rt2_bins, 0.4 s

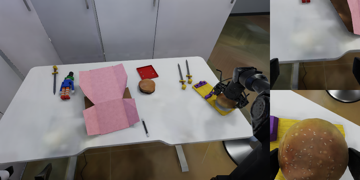R 368 -497 52, 18 -29 -94, -87 -50 -1, 87. L 92 288 155, 79 2 -61, 0 -100 -4, 100. Camera -15 -10 607, 65 -5 -76, -7 -100 0

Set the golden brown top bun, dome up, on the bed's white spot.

0 128 128 119 128 128 128 44 128 128 128 128 128 128 0
